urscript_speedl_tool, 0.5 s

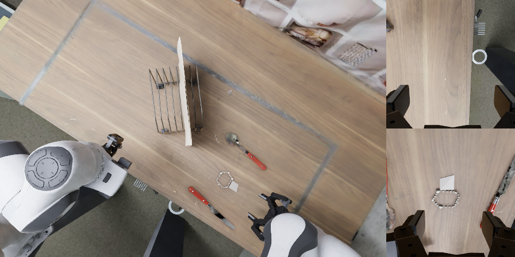R 200 840 -180, -37 90 22, -54 -1 -84, 55. L -223 761 -33, -1 100 0, -53 0 -85, 80. Camera 996, 1 100 7, 100 -1 0

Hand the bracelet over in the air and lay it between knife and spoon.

halt
